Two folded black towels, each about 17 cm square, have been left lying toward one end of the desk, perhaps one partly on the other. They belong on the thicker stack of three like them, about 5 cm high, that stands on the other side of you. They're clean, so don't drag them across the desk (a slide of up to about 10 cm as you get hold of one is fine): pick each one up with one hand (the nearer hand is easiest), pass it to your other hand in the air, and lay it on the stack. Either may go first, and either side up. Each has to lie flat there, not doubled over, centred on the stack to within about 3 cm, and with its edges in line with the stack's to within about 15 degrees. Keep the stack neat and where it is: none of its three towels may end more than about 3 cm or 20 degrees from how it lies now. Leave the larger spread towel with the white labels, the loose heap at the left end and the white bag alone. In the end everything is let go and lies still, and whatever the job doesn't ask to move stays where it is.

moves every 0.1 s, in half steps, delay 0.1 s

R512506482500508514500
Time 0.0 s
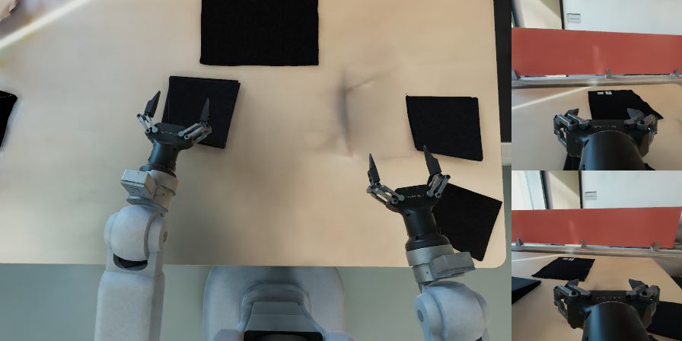C583 R564663282486523596599500514102e586643119 L460668313517527595598498483102e435659151

R525512462499516527500
R531522453497520531492e487460451
R531518453498518533492e504456456
R527520451498516530490
R530522451498518530494
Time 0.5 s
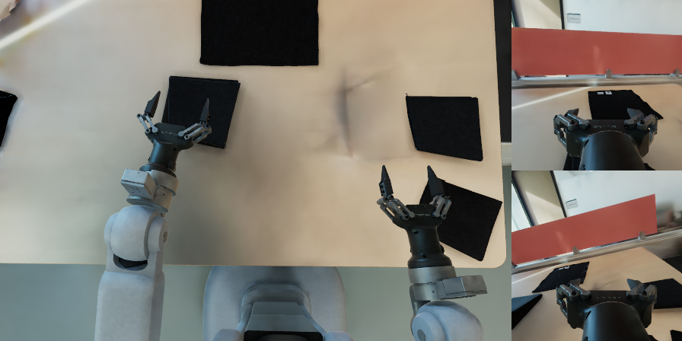C583 R571666272495521598596527499094e582634110 L460668313517527595598498483102e435659151

R531522453498520533492e508456466
R533520452497520531494e528452469
R525522452496516529492
R527520453497516531495
R531518453500518532493e513458477
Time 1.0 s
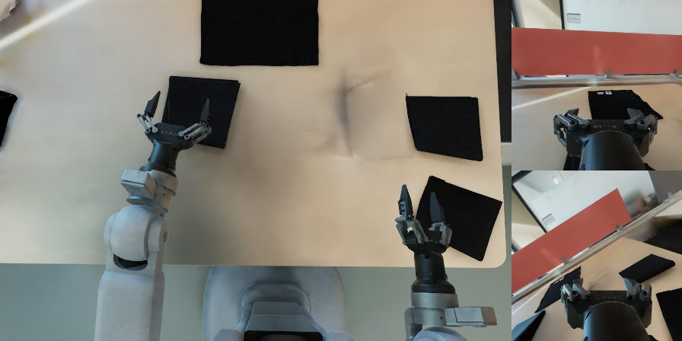C583 R578670260505522597582555483083e581624102 L460668313517527595598498483102e435659151

R533520452500520532495e529454478
R524524450497516531492
R524520453497516531494
R531518453498518530493e512458482
R531516453498520530495e524456486
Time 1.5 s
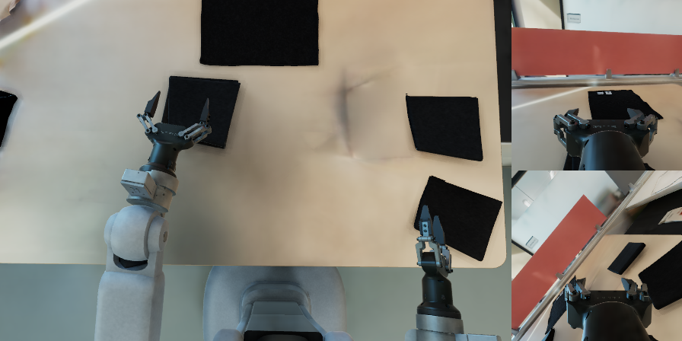C583 R587674249516525596557577470074e581614096 L460668313517527595598498483102e435659151

R525520452497516531493
R525518452498516533495
R529516454498518530492
R529516454498518530494e515460490
R531516453498518530492e526456492
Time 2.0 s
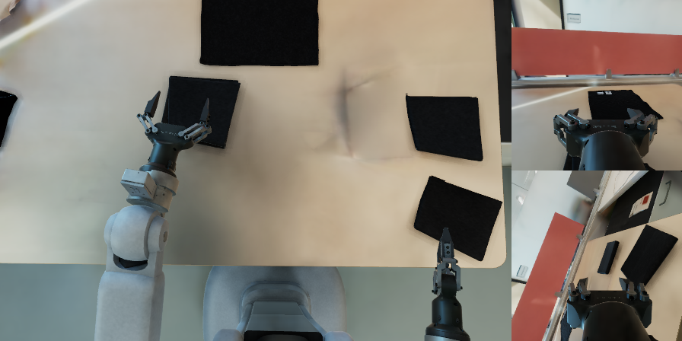C583 R594678237523532592526589463063e582604092 L460668313517527595598498483102e435659151

R525518452498516530495
R528520452498518530493
R533524452497518531495e507462493
R530530458498518530492e519474499
R525536469498516530494
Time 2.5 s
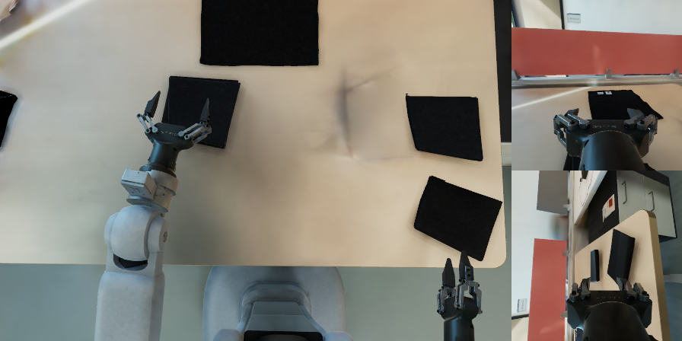C583 R602684226527540587492591460054e584597091 L460668313517527595598498483102e435659151

R518544483498510518500
R516548494
R511552505e524540518
R506548508e528538520
R502538511
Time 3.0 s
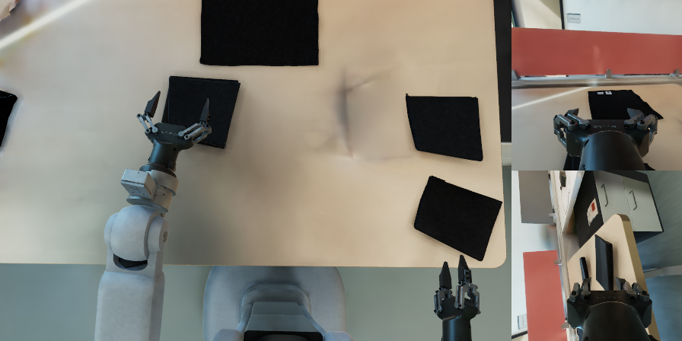C583 R605695224528543586483590460051e587602093 L460668313517527595598498483102e435659151

R503532508
R504524507
R502520503
R501516502
R500514500e514508507
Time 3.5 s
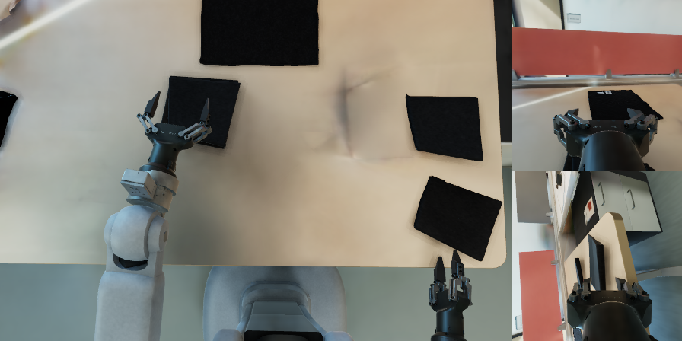C583 R606701226528543586483590460051e589607095 L460668313517527595598498483102e435659151

R498514501e516508509
R498516501
R501514502
R502512499
R499510496
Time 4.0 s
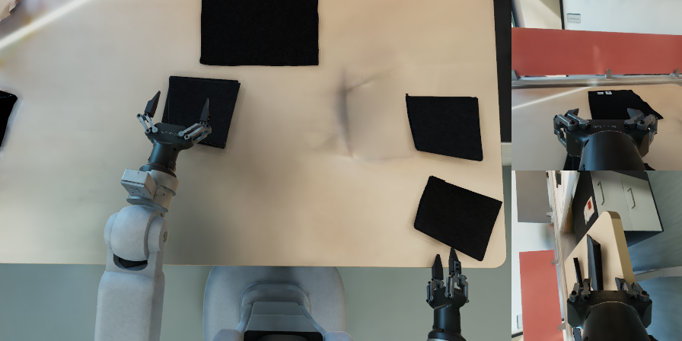C583 R606703227528542586484591461049e590609096 L460668313517527595598498483102e435659151

R498510494
R498510494
R498510494
R498510494
R498510494
R498510494
R498510494
R498510494
R498510494
R498510494
R498510494
R502502499
R503492505
R512496521
R519502535
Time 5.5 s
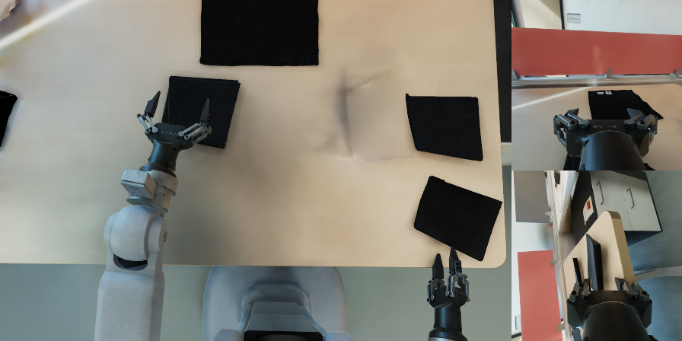C583 R606703227527544586483590460049e591610097 L460668313517527595598498483102e435659151

R524502547
R525504548
R525504548
R525504548
R521490539484502506500e523510516
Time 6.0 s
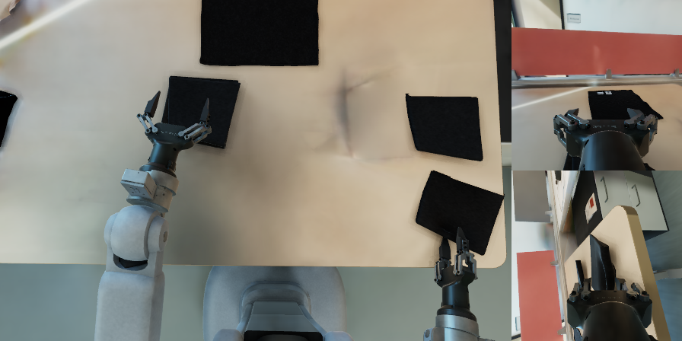C583 R612703240527543586483590460049e597616103 L460668313517527595598498483102e435659151

R516476528470502513500e541486514
R513462527467500515495
R511452534470498513495
R511452538472498512492
R511454541470498513495
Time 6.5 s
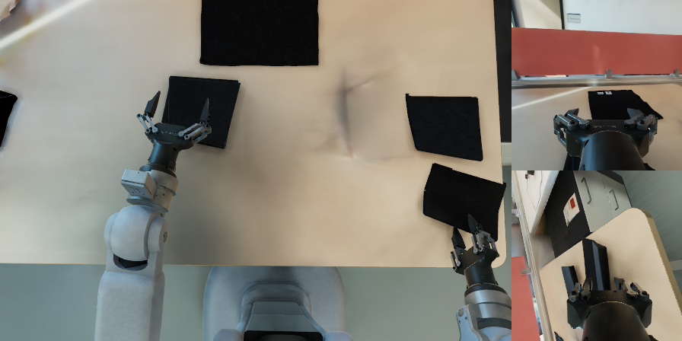C583 R615699245521569569472572437045e607615108 L460668313517527595598498483102e435659151

R511478538486498507493
R511496534502498499495e508522523
R507524510
R503514505
R503510505
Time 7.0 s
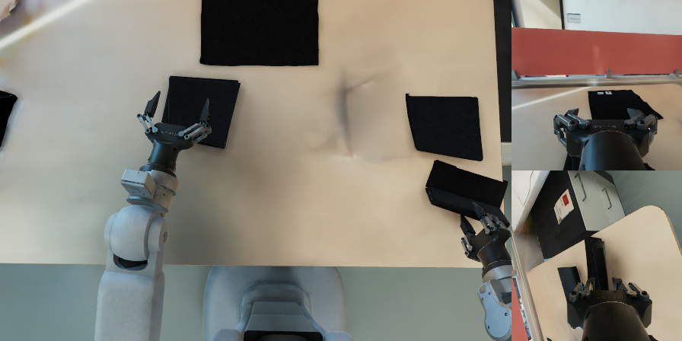C583 R617698251518576562469564430037e616619117 L460668313517527595598498483102e435659151

R503510508
R504514507
R506514508
R504512509
R503508508
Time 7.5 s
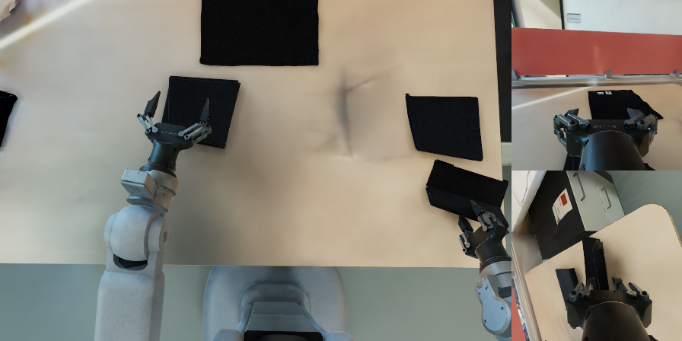C583 R618701253518576562469564430037e616621118 L460668313517527595598498483102e435659151

R502504503500500500463
R501502502500500500463
R501500502500500500475
R500500500500500500485
R500500500500500500485
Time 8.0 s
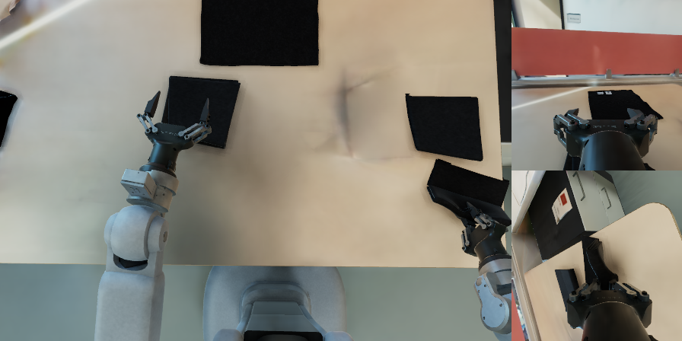C583 R618701253518576562469564430016e616621119 L460668313517527595598498483102e435659151

R500500500500500500485
hold
hold
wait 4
R502478506514500493490
R505458511530500487490
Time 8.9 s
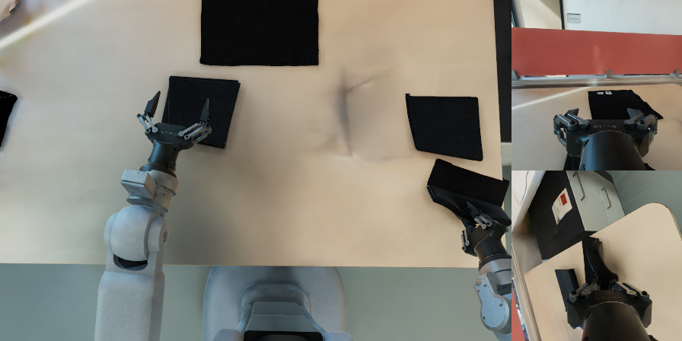C583 R619699255520573566471569433016e614621117 L460668313517527595598498483102e434659151

R499454506534500487490 Le462492504
R502456503533500485490 Le453488505
R502448506533500485490
R504442507532500486490
R503438505527500489490 L510496493497498488500e480494499
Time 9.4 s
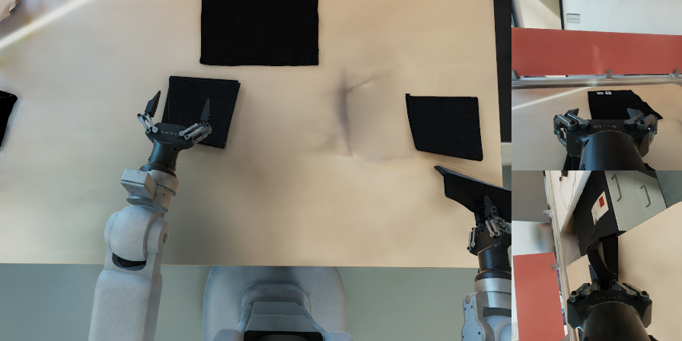C583 R620684258528544585483590459016e604620109 L460668313518527595598497483102e431658151

R504436502521502491490e464498478 L518492488494494477500e484494494
R503440505517500493490e470500484 L522490486496496479500
R493438512517500493490 L525490483494496477492
R486432514518500491490 L527490482493494471492
R483448514516500494490 L520490487496496479495e476492497
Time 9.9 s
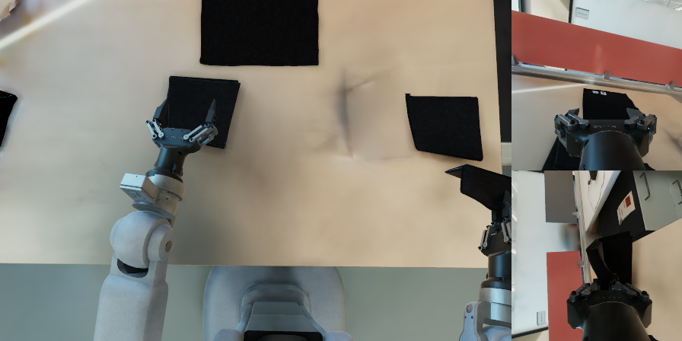C583 R620670259530529591490596473016e598620105 L465666310519528594597478487098e433658150

R467466519506496498490 L517490489495496482495e457488500
R450472526502492499490 L522492486494496477500
R446468531503490501490 L526492485494496477500
R443482531503490501490 L519494485493496478495e479492497
R437488532503490501490 L520492487494496477500e464490500
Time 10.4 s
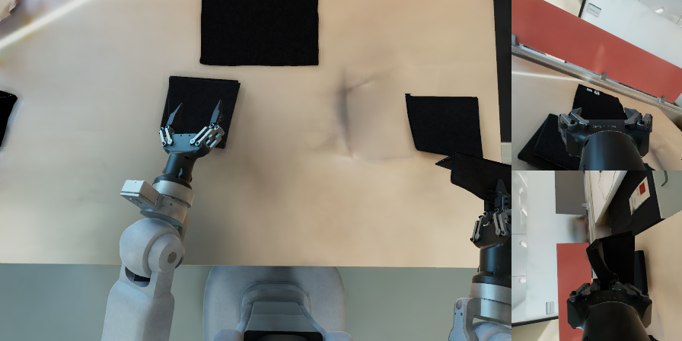C583 R608662266525524594493597477016e598623108 L470663306520528594590456494090e434658147

R431492534501490502490e496534522 L523494484494496480500
R453492524500494500490e491526516 L518500488494498487500
R455492523501494502490 L517496489494498484500e472492502
R442492529503492501490 L519498485494496480500e467490501
R432490536503490501490 L524496482494498480500
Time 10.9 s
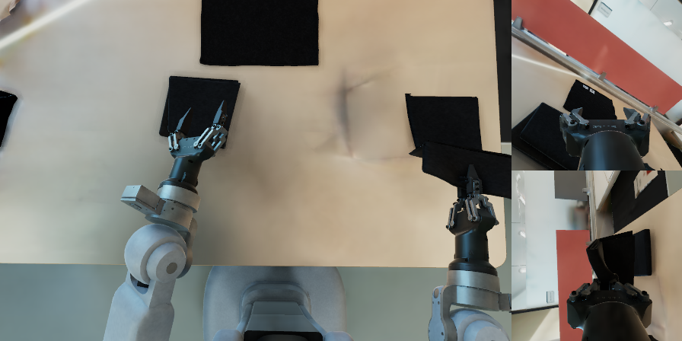C583 R594661273518524595494597477016e599630113 L474660304521527594582442498087e431657147

R455494523501494502490 L518502488494500484500
R455492523500494500490 L517500489494498484492
R444494528500492500490 L519498485492496481492e480494499
R432488536503490501490 L522496483492496477494e471492500
R457492522503494501490 L517500486496500486500
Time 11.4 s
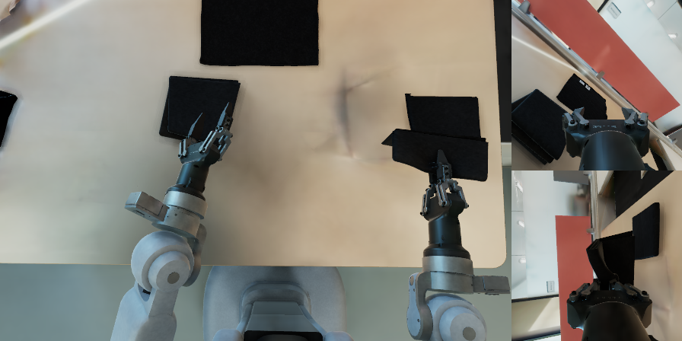C583 R582660279512524596496597477016e599636120 L478658301523527594572431503080e432656145

R457496522501494502490e486526522 L517502486494498487500
R444498528500492500490 L522502486491496479500
R431492534501490502490 L527498482492496477500e480494499
R455494523501494502490 L517502486493498486500e455490508
R458494523500494500490 L519502485494500487492
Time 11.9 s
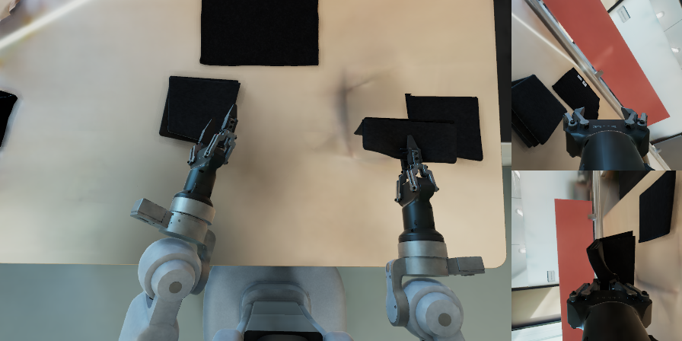C583 R567659286505523597497597477016e597645129 L482657298524527593559420508079e432656144

R445498530500492500490 L523500484494498480492
R434492535503490501490 L527502482492498477495
R457496522500494500490 L519504485493500486500e468494507
R457496522500494500490e476524526 L519502485493500486500e459492511
R442496529503492501490e471528536 L525502483492498481500
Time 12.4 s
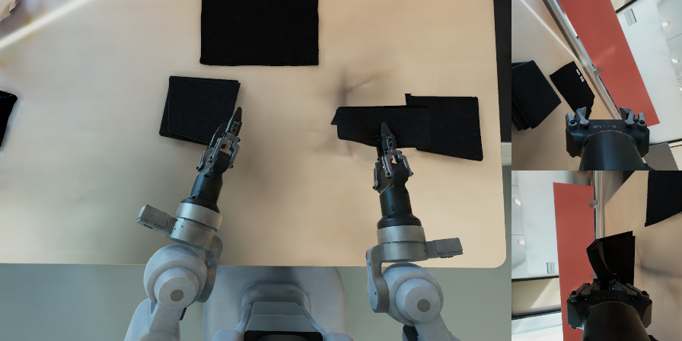C583 R555658292499523597500597477016e594651137 L486654296525526593546412512072e430655143

R431496534501490502490 L528500481492498477500
R457498522500494500490 L520506484492500484500e479494504
R457492522501494502490 L517506486493498486492e468494510
R442496529500492500490 L524504482491498482492
R431492534502490499490 L530502477490500478494
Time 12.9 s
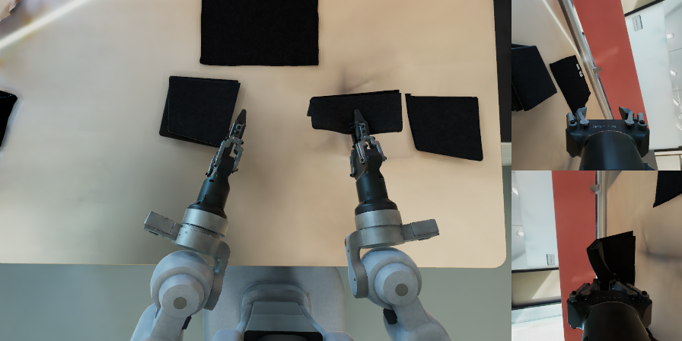C583 R541658299492523597501597477016e590656147 L491652294526525593530406516066e429654143

R455496523501492502490e502512542 L520504484492500484500e481496503
R455498523501494502490e503510544 L520508484492500484500e474496508
R445496530502492499490 L527504482492500481500
R435494532500490500490 L527504479491500479500
R457494522500494500490 L522508483490500485500e482496505
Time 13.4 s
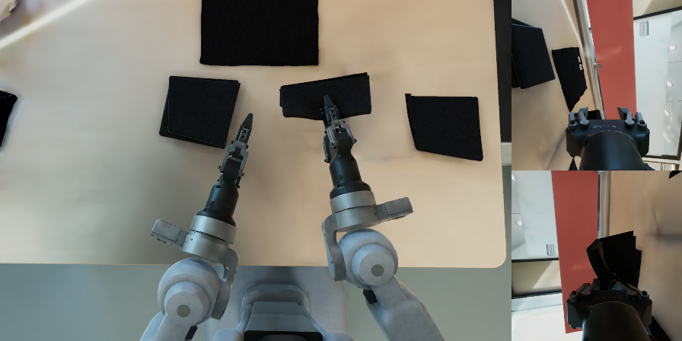C583 R527657306485523596502597477016e587660158 L495650291528523593513403520064e430654141

R463494517500496500490 L519508485492500488492e472496512
R463498517500494500490e509502542 L522506486494502487492
R466496518e516500545 L519510485492502488495
R477496516502496499490 L517512486492502491500e479496509
R478498510 L515512487493502493500e471496514
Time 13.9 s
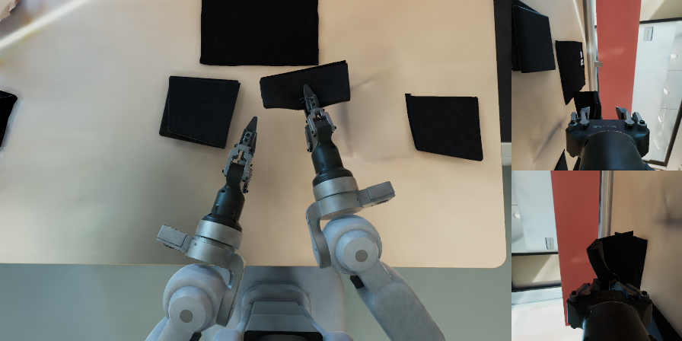C583 R519656310481522596503597478016e587661167 L497649289528523593503403523057e429654141

R481498508 L514510488494502494500
R483498507502498499490e509498525 L514512488494502494500
R486498507e515496526 L514512488494502494500
R487498509502496499490 L514514488494504494500e475496512
R486496507 L514514488494504494500e470496516
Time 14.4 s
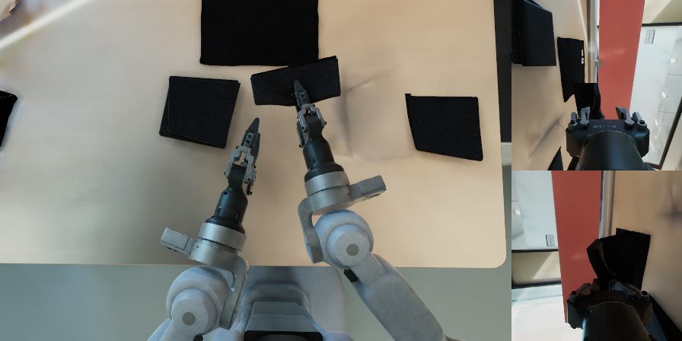C583 R515656312479522595503597478016e587662172 L498648289528522593498403523057e428654142

R492496506 L512512489493502497500
R495498503 L512514489494504499500
L509512492494504499500
L507516493493504500500
L509516492494502499500
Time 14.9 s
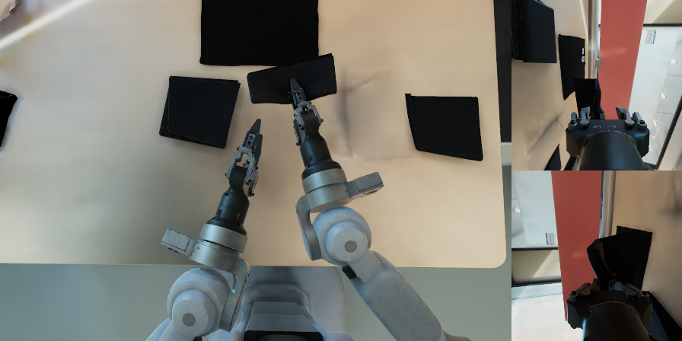C583 R514656312478522595504598478016e587662173 L499648288528522593497403524057e425654144

L509514492
L506514494e487498506
L502510496e487498506
hold
hold
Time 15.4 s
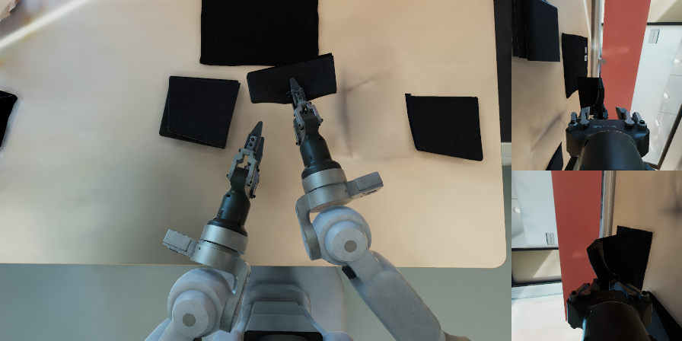C583 R514656312478522595504598478016e587662173 L500649287529524593497403526057e425654145

hold
hold
L509510528505500497500
L518518555510498493500
L516528557508496494500
L517526554
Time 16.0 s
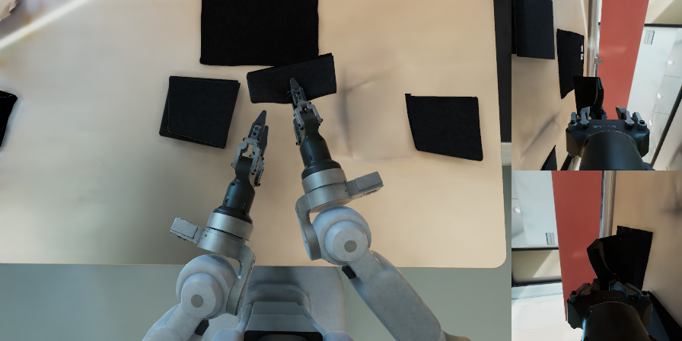C583 R514656312478522595504598478016e587662173 L502651296529517594493402520057e427656150

L517520551e502518561
L515512548502500499500e493512562
L508510530
L506510523
L507506524
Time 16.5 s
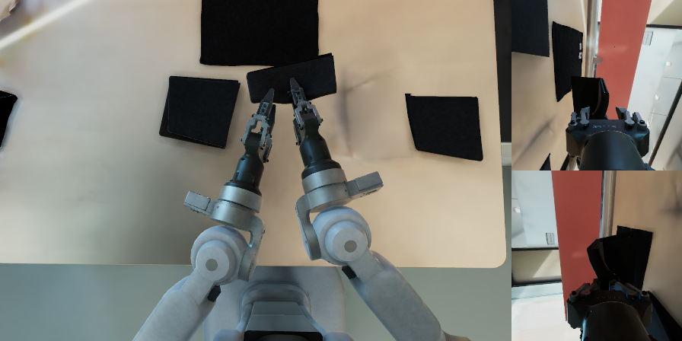C583 R514656312478522595504598478016e587662173 L505655306528517594492402520057e429660161

L508504523e491502537
L507504517e485500534
L504504514
L504504514
L504504514
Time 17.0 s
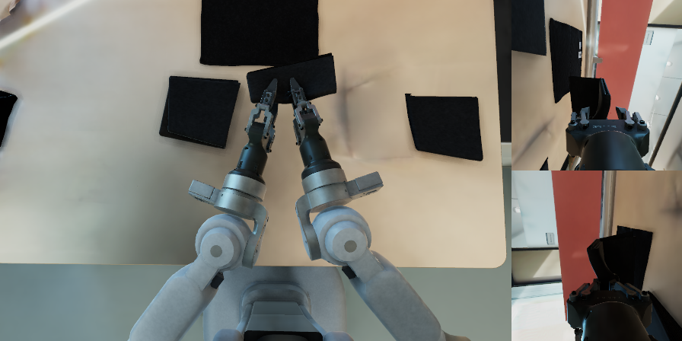C583 R514656312478522595504598478016e587662173 L506656310528517594492402520057e428660167

L504502514e491500526
L504502509e487498523
L502500506500500500460
L501500502500500500460
L498498501500498500460
